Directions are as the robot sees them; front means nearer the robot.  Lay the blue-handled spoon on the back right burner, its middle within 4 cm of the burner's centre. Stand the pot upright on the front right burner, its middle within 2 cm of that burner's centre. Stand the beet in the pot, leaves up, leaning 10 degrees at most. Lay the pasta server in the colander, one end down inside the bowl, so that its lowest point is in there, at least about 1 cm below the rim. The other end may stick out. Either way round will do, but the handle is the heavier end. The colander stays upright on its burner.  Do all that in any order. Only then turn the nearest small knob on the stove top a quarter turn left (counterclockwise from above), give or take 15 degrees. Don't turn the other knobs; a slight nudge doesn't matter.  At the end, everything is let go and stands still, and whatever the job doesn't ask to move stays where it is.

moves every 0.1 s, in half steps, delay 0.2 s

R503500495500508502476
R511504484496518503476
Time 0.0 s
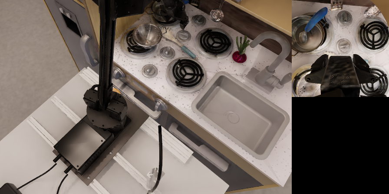C565 R522650384530593522421511560056

R515504481497528505487
R519504480497534505500
R518510478497536505500
R518514476497536505500
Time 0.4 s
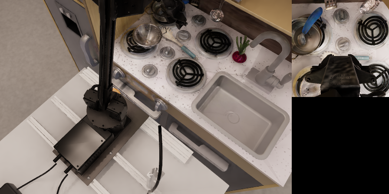C565 R521651383529594519429508570033

R518514478497536505500
R516516479497536507500
R517516481497536505500
R516516479497538505500
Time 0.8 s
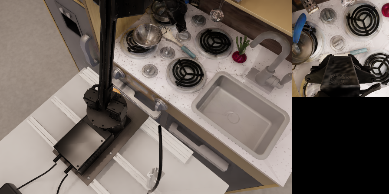C565 R523651380530594514449503586033

R514520479497538507500
R515518481497540507500
R515520481497540509500
R513520483499540508500
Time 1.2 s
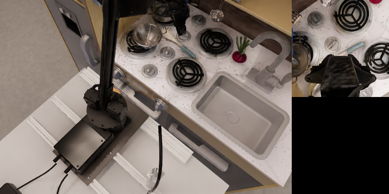C565 R525652378529595508474500597033

R513522481499540508500
R513520479497540509500
R513520479497540507500
R513520481497538507500
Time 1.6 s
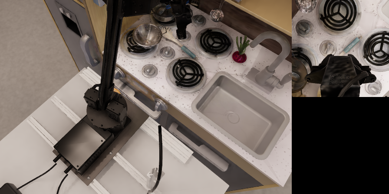C565 R526655376526597503500497600033

R513520481497538507500
R513520481497540507500
R513520479497540509500
R511520480497540509500
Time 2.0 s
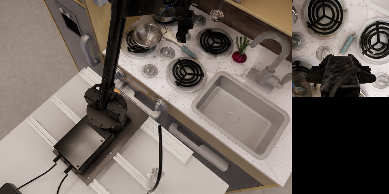C565 R528657374522597498527496596033

R513518481497540507500
R511518484497538507500
R511516484497538507500
R511516484497538509500
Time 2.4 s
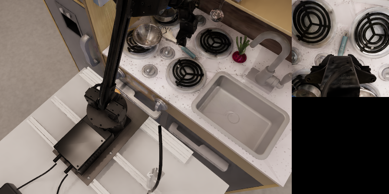C565 R529659372517598494552496586033

R510516486497530507500
R510516488497522505500
R506512489495512505500
R504508491496506503500
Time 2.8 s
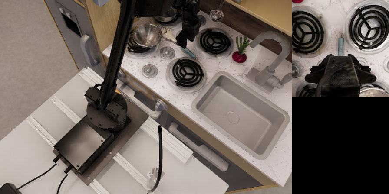C565 R531661372513599492569497572033

R503508491
R503506491
R503506491
R503506491
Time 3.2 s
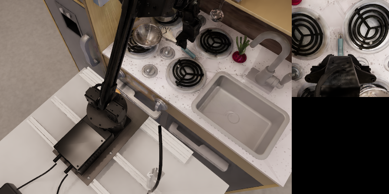C565 R531661371512599491571498571033

R503506493
R503506493
R504506491
R503506491
R503506491
R503508491
R503506491
R504518491496500501500
R507530493495496497500
R506540487494498499500
R501546482492500501500
R501540482494500501500
R499534484494500503500
R501522486494500503467
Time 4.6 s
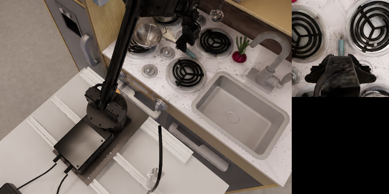C565 R531667371513599492570497571033

R504512487494502501467
R504510489494502501482
R504508489494500501488
R504508489496500501488
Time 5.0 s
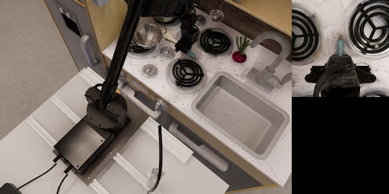C565 R531669371513599491570497571013

R502510489496502501488
R513486494496498501490
R524466498498496500490
R527464493
R529470491498502502490
R521484490
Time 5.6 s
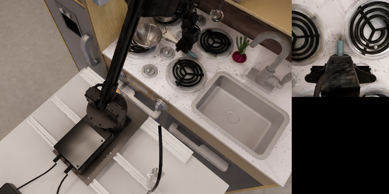C565 R532668370513599490569499572013

R511496492
R504502491
R503502491
R501504496
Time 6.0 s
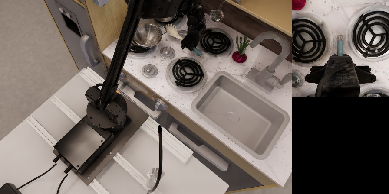C565 R535664370513599490570498572013

R501502496
R503502495
R501502496
R501502496
R501502496
R503504493
R503502495
R501502496
R501504496
R512496490506500499490
R521486484514500498490
R530466472518496497490
R531452460517492495490
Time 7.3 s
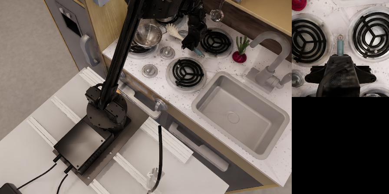C565 R536663370513599493569496572013

R501454469510480498490
R467462484502470502490
R444474496497466507490
R432482504494462509490
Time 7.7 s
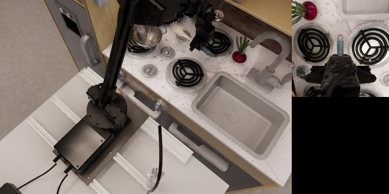C565 R539655364515599504560488579013

R429486511491462508490
R428490515493462507490
R426492519495460507490
R424492520493460505490
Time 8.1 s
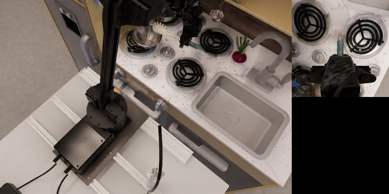C565 R527651366510599505539491592013

R424494520493460505490
R426496519495460505490
R426500518495460505490
R428502517495460505490
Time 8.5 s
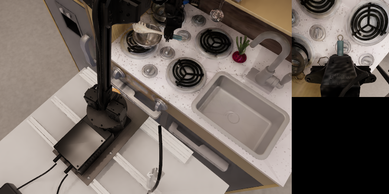C565 R513649370506600504513495599013

R431516514491462506490
R439526511491466506490
R452526507491474506490
R469528506494482503490
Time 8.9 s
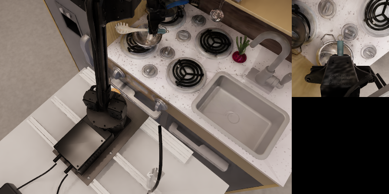C565 R501648374503600504487496599013

R478532504496486503490
R482530503496490503490
R486528501496492501490
R487522498496492501490
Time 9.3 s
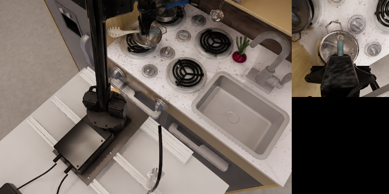C565 R495652375501600502476498597013

R493520497496496501490
R497520496
R499522496
R497522494
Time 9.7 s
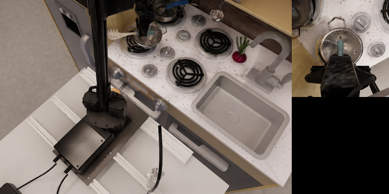C565 R493655376501600502473499596013

R497520494
R499514494
R499510494
R499508494
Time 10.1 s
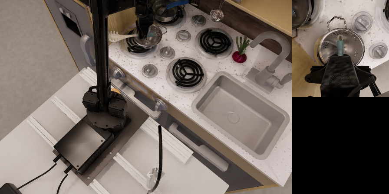C565 R493657376501600502473499596013

R499508496
R499506496
R499506496
R499506496
R499508496
R499506496
R499506496
R499506496
R499508496
R499506496
R499506496498498502517
R499506496498498502517
R499506496498500500512
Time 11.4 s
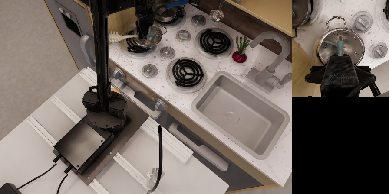C565 R493658376501600501472499596014

R499506496
R500480500
R501454504502500498500
R508450509503500493500
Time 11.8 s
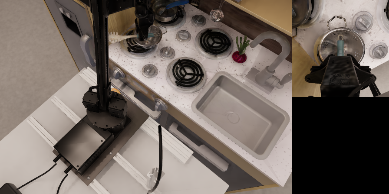C565 R493658376501600501472499596028

R517452513502500489500
R534482530505498481500
R547508544508496474500
R534516532503498481500
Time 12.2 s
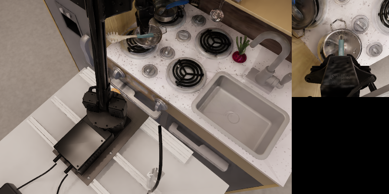C565 R495650378505600503471499596028

R537514534503496481500
R548508542506494475500
R539506536504496479500
R536512528503498483500
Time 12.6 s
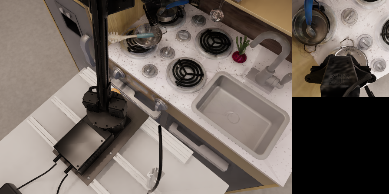C565 R503649386521597509468498595028

R538514528503496483500
R535514524503498485500
R528514517502500487500
R525512514500498490500
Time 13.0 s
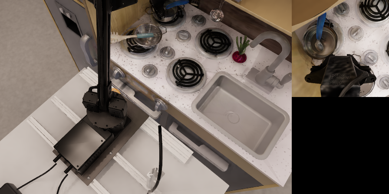C565 R509650393533593514464498593028

R518510507
R517510503499502496500
R519510505501502494500
R521510506501502494500
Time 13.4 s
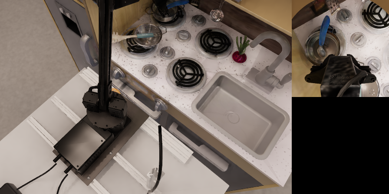C565 R512651396537591516463499593028

R519512505
R521510506499500494500
R519510503
R512508500
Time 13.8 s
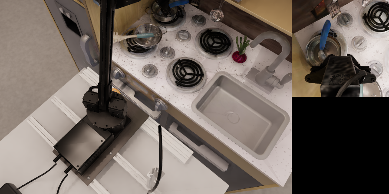C565 R514651397540590517463499593028

R508506499
R508506499
R508506499
R508506497
R508506497
R508506499
R508506499
R508506497
R508506497
R508506499
R508506499
R508506497
R510516498
R512524498
R514536498
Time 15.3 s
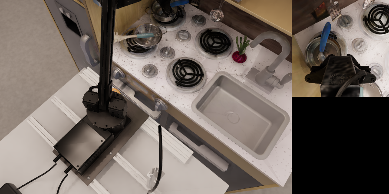C565 R515652398541589517463499593028

R518542497
R515542495
R516536497
R512528498
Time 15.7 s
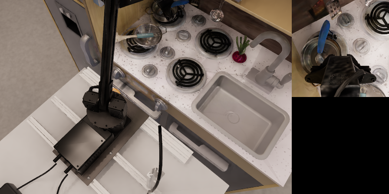C565 R517657398541589517463499593028

R512524498
R510516498497500496472
R508510497498500498472
R508506497498500498486
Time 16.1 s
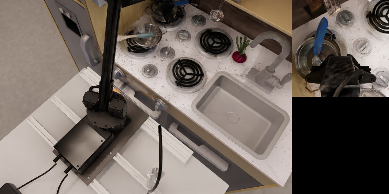C565 R518661398542589517463499593021

R506506497498500498492
R506506497498500500492
R506506497498500498492
R502488502
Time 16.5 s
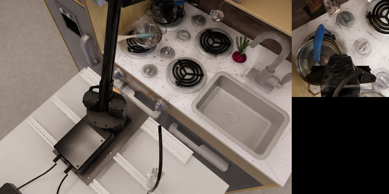C565 R518662399542589517463500593009

R499470504496498501492
R498464513
R499466514500498500492
R500474512
R501490504
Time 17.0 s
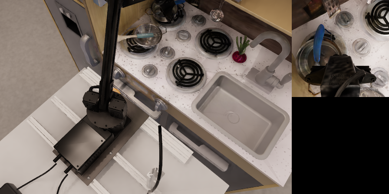C565 R518659399541590515463502593009

hold
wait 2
R496494489495494495492
R489488475492488491492
R482464455498498490492
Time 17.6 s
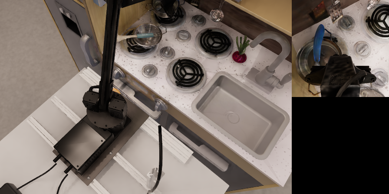C565 R518657400542589516463501593009

R477446439504510491492
R489444439509522494492
R501456439510530498492
R511474439506536501492
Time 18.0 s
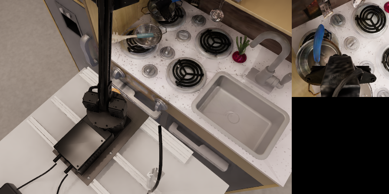C565 R515650390546588514465503594009

R515484438504540501492
R517494438502540502492
R519500436500538502492
R521506435500538500492
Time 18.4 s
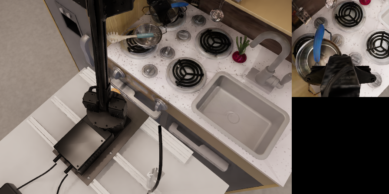C565 R514645379547588507488499599009

R522508433500538498492
R522514429498538498492
R523516427498538498492
R524520431502536500492
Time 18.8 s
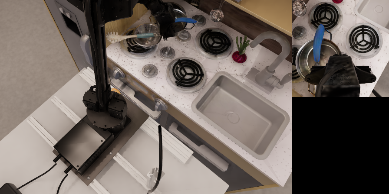C565 R517647367546588495515498599009

R522522433504534499492
R520526431502536500492
R520528433502538502492
R517530436500536502492
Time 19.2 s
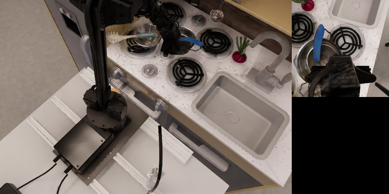C565 R520651354543589483540498592009

R514530443498532500492
R510524453496522501492
R507522462496518503492
R506522466496518501492
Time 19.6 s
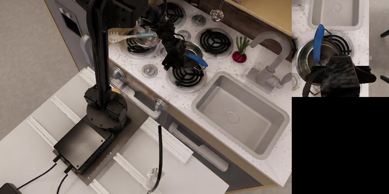C565 R523655344538589476560496580009

R505520471496514501492
R504516477498510500492
R505512481498508500492
R504514487
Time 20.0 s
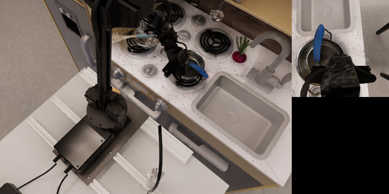C565 R523658339535589472568497574009

R503518491
R501518494
R501518494
R501516494
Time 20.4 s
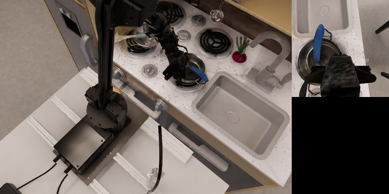C565 R524660338534589471569497572009

R501510492
R501506494
R501506494
R501506494
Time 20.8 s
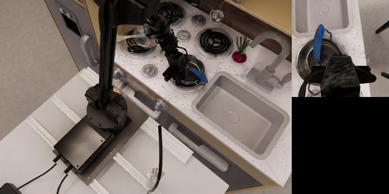C565 R524662338534589471569497572009

R501506494
R501506494
R501506494
R501506494
R499504494
R499504496
R499504496
R499504496
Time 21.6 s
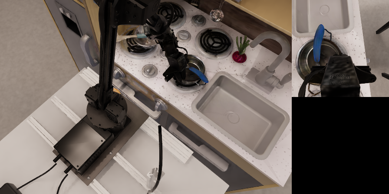C565 R524662338535589471569496572009

R499504496
R499504496
R499504496
R497502496
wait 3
R500502498500500500517
R500502498500500500517
R500500498498500500512
R503494504
R500476510502498498500
R497456517502494498500
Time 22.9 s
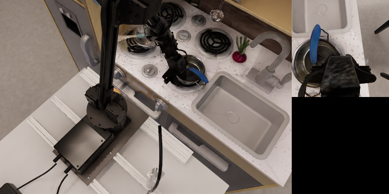C565 R524663336534589470570498572024

R498446523502498498500
R503440528503502495500
R511460528494512491500
R517480527486522488500
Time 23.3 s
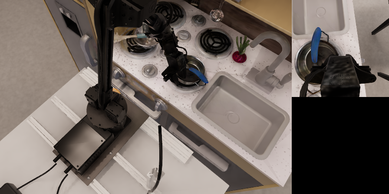C565 R523658336533589467571500571024

R524492530483520487500
R526498530484514489500
R523498526486510490500
R520496523490510492508
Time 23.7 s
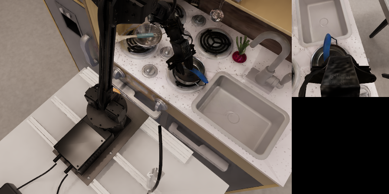C565 R528653341534583455579500561024

R516494521490508492508
R514494520493506493500
R511494518495506493500
R509494517495506493500
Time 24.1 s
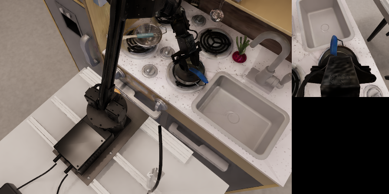C565 R532654344534577446584501554031

R509494517493504493500
R511494516493504493500
R506496513
R502494512
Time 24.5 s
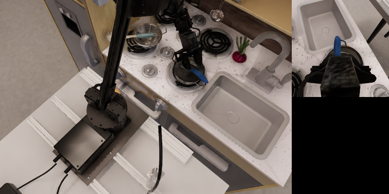C565 R534654345534573440587500550031

R499490508
R499490508
R499490508
R499490508
R499490508
R499490508
R499490508
R499490508
R499488508
R499488508
R499490508
R500508498502500500500
R500526488
R503532483
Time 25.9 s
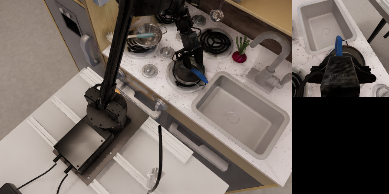C565 R534655345534572439587500549031

R505528483498502502500
R506518489
R505514493
R504506497502500500469
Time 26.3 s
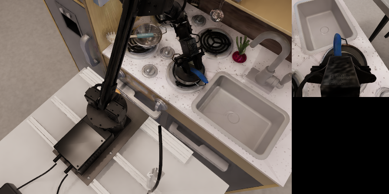C565 R535660343534572439587500548031

R502500500502498500469
R502498500500500500483
R502498502502500500484
R500496502502500500485
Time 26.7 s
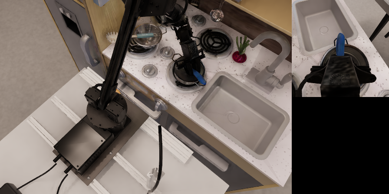C565 R535662343533572439587500548016

R500498502502500500485
R502480500
R502462498500498500490
R497454494500498502490
R495452493503500504490
R497458492
R497464494
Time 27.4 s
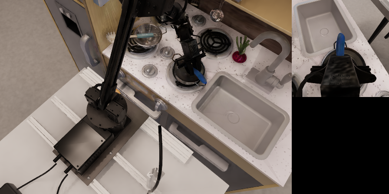C565 R535658342534572439587500549016

R497478496
R496488501
R496492501
R498494500
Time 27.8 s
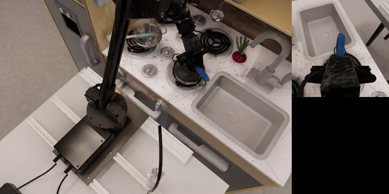C565 R535653341534572440587500549016

R498494500
R496494501
R496494501
R496494501
R498494500
R496494501
R496494501
R496494501
R498494500
R505494505502492502490
R514496510505484503490
R519490515505474505490
R522484520505466507490
R519484527507464507490
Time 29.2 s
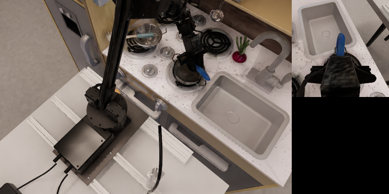C565 R536653342536573442584502555016

R519486527507464507490
R520486533509464504490
R523486538509464504490
R524488540509464504490
